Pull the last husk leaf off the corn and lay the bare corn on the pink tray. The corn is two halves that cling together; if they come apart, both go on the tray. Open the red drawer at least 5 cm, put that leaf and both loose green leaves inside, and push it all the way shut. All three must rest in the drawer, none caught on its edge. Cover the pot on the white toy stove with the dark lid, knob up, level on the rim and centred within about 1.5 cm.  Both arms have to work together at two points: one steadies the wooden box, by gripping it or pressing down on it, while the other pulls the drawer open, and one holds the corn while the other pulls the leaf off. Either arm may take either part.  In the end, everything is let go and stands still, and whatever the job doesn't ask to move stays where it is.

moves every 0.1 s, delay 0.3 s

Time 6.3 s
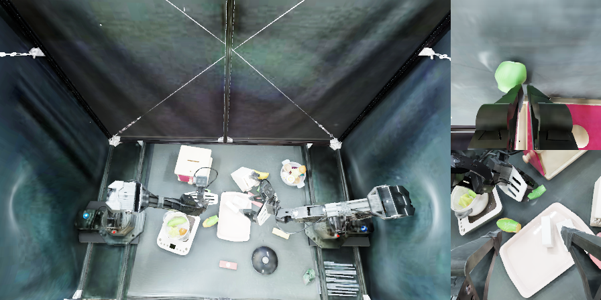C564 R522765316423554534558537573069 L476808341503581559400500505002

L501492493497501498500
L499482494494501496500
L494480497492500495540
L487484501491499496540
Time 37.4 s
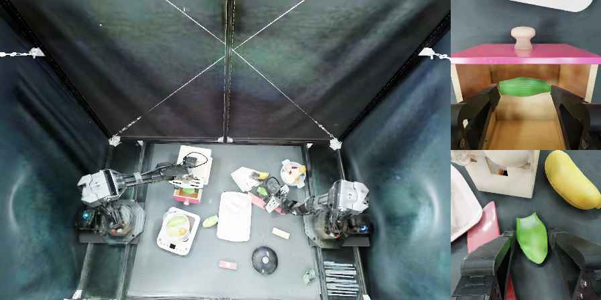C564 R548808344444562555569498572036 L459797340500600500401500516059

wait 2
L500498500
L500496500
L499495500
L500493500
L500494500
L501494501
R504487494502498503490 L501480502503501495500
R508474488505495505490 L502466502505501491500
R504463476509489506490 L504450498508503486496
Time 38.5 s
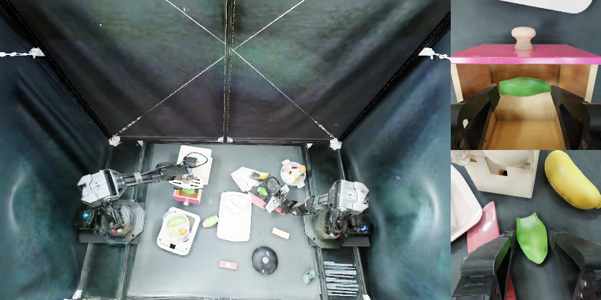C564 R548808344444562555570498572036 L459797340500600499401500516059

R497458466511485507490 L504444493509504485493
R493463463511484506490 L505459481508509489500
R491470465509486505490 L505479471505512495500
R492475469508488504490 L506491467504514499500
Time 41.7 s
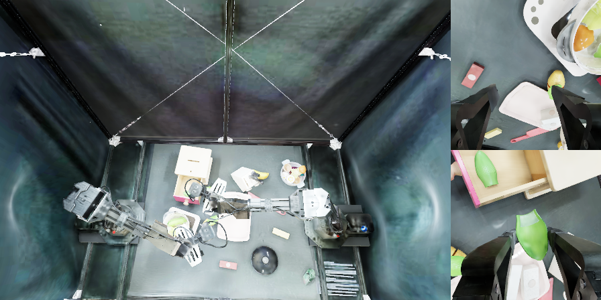C564 R483779335475585546541466585035 L474778278526595514453500588061

R460486511488486507490
R460494510488484507490
R465503511489486506490
R475512508492491504490
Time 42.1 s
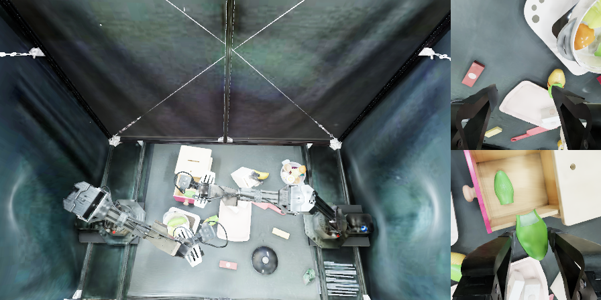C564 R472780338470591528528480594035 L475777278526595514453500588061

R482517504495496503490
R488506501498498503490
R488503500500499503490
R489502502501499503490
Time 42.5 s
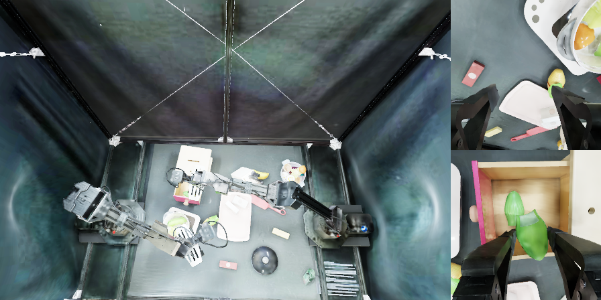C564 R465787342467593515516490598035 L475777278526595514453500588061

R490504502
R491497503501500503490
R490493502501500504490
R490492502501500504490
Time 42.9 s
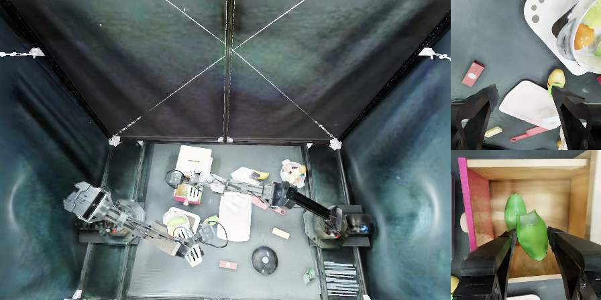C564 R463796342469594512515492598035 L475777278526595514452500588061

R491493502501500504490
R492495502501500503490
R493495501501500503490
R493496501
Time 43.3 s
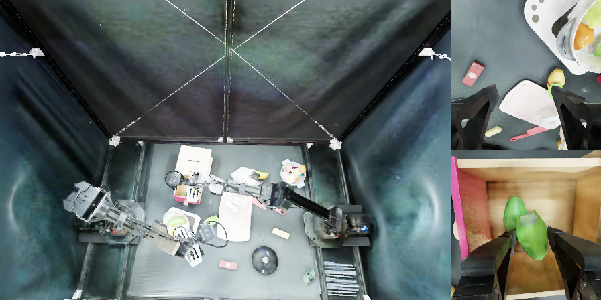C564 R462799342469594512515492598035 L475777278527595514452500588061

R492494501500500503490
R493492501500500503490
R495492501500500503490
R495490500501499503490
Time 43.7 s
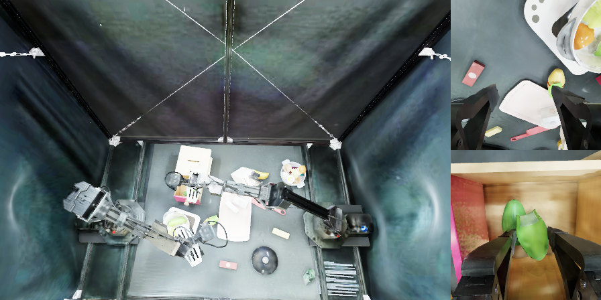C564 R461801343470595513515492598035 L475777278527595514452500588061

R495491500501500503490
R496491501
R495491500501500503490
R497492500
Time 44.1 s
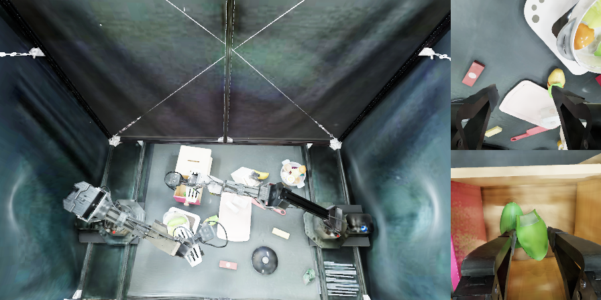C564 R461801343470594512516492598035 L475777278527595514452500588061

R498492499
R497491499
R498491499
R498491500
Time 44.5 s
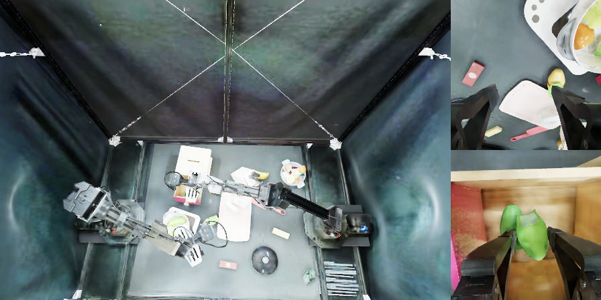C564 R460801343469594513515492598035 L475777278527595514452500588061

R498492499
R498492499
R498493499
R498495500
R500497500
R499498500
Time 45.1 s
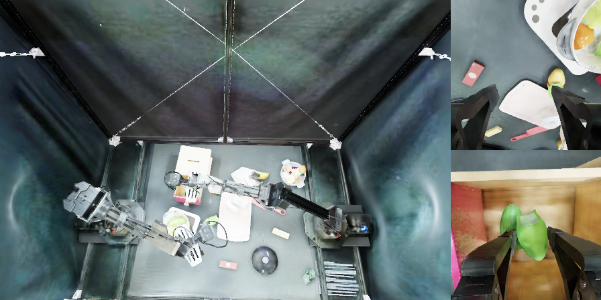C564 R460800343468594513515492598035 L475777278527595514452500588061

hold
hold
hold
R500501500500499500514
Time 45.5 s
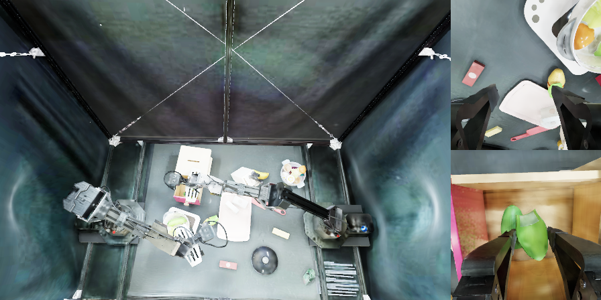C564 R460799343468594513516492598035 L475777278527595514452500588061

R500501500500499500509
R500500501500500500507
hold
R501501503
R501501502
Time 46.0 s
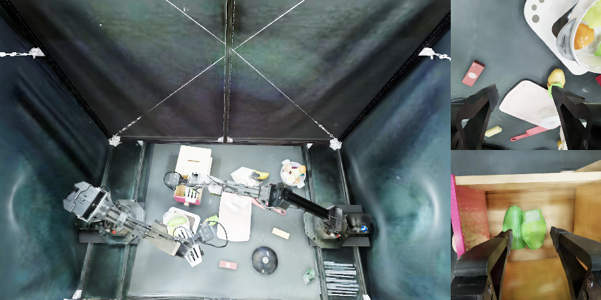C564 R460799342467594513515492598043 L475777278527595514452500588061

R504487501500500501500
R506473499501500503500
R509462497502500504500
R511460496502499505500
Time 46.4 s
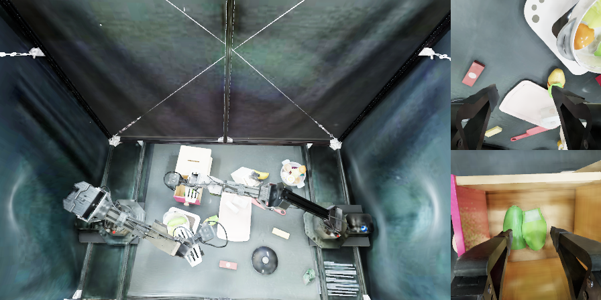C564 R460799342467594513515492598043 L475777278527595514452500588061

R511472496501499504500
R516484492502499504509
R521495487503498504509
R525501481505497506506
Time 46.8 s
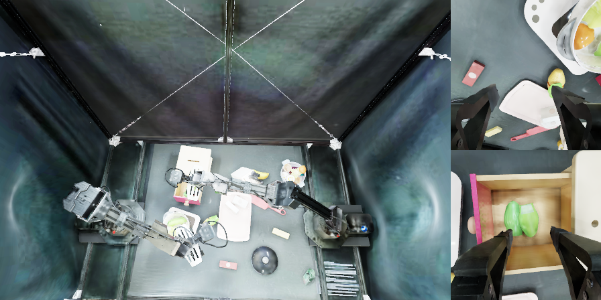C564 R463784342461591515516490598043 L475777278527595514452500588061

R526504477505495508500
R529509475504494510500
R531511476504494511500
R534512476504493513500
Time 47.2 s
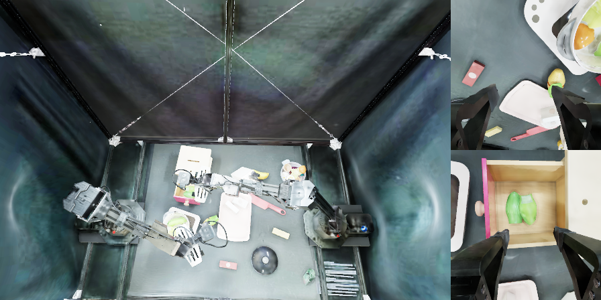C564 R470781338453586519513486598052 L475777278527595514452500588061

R535513473503492513500
R525513480502494508500
R525513480500494509500
R531516478500493511500
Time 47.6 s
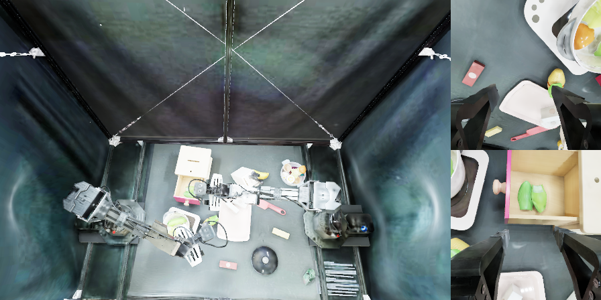C564 R480781330437575519507482598052 L475777278527595514452500588061

R524515482500494509500
R526515480499493509500 L503508509501500499500
R531517476498492511500 L506516518502500498500
R526517480498494508500 L505516519
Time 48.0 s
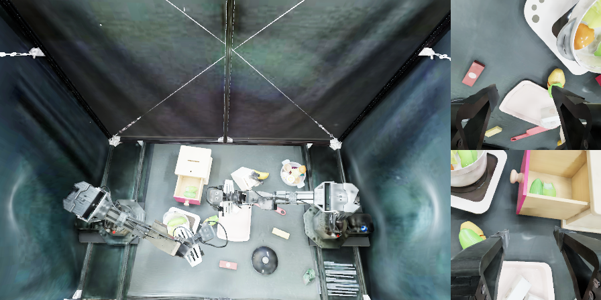C564 R488780325425565515502480598052 L475777278527595514452500588061

R525516481497494507500 L505521525502499499500
R529519480496493508500 L506527527503500499500
R528519481496493507500 L506526527
R529518481494494507500 L506528529502500500500
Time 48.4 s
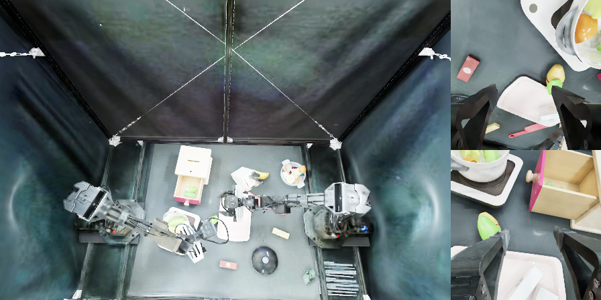C564 R496781319416553508498481598052 L477780283530594515452502588061

R530518483493494507500 L506528530502500499500
R528519484493495506500 L504527528
R525520486492495505500 L503524525502500500500
R522522486492495504500 L502521520
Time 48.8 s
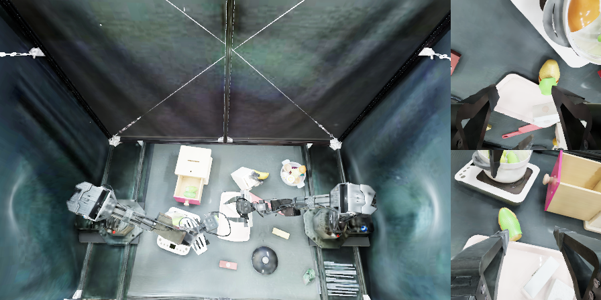C564 R504781311409541497490485598052 L481788292533593516452502588061

R519525488492496503500 L501518517
R516526491493498500500 L499516514501500501500
R510527493493498498500 L498511509
R506529495494498497500 L496509505
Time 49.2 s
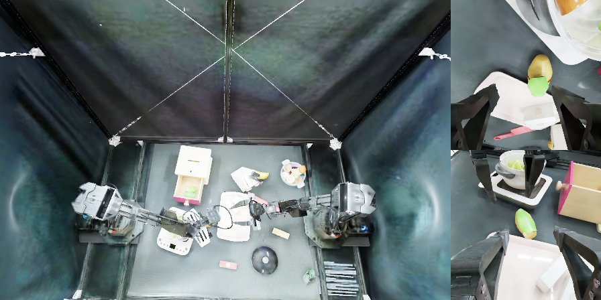C564 R509782306405529489485490598052 L484794298535592517452501588061

R504530497494499496500 L495507503
R503528498495499496500 L495506503
R501526498495499497500 L495506503
R499525499495499498500 L495506503
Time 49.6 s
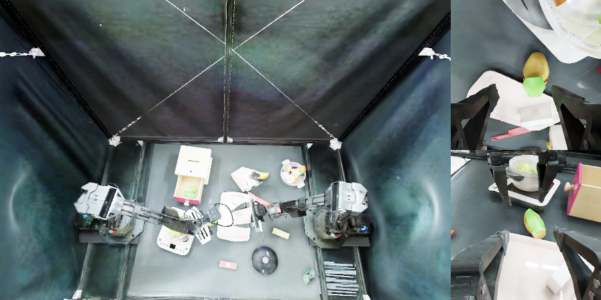C564 R510784305404525485483494598052 L484795300536592518452502588061

R500522499496500497500 L496505503
R503520500497500496500 L498502502
R504518501497501495500
R504518500497501495500
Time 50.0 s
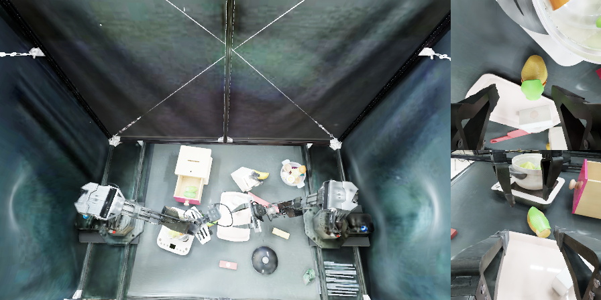C564 R509787304404522482481496598052 L483796300535592518452501588061

R504517500498501496500
R504518501498501495500
R503513500498500497500
R503509500
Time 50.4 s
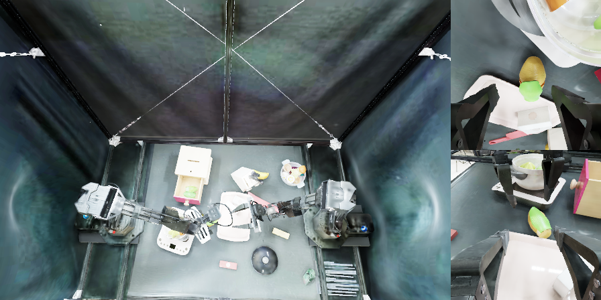C564 R509788304404523482481498598052 L483797301534592518452500588061

R502505500
R502502500
hold
R502502499
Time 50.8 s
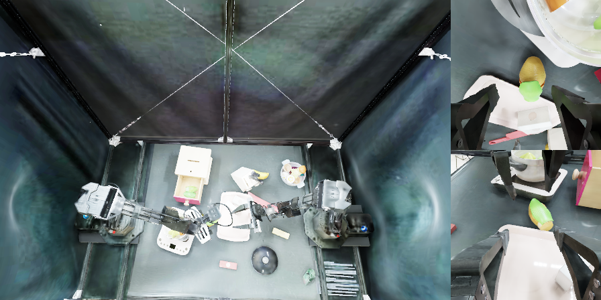C564 R509791304405525482481499598052 L483797301534592518452500588061

R502502500
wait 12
L500506505500501500500
L499512511501502500500
L500518511
L501518507
L501517503
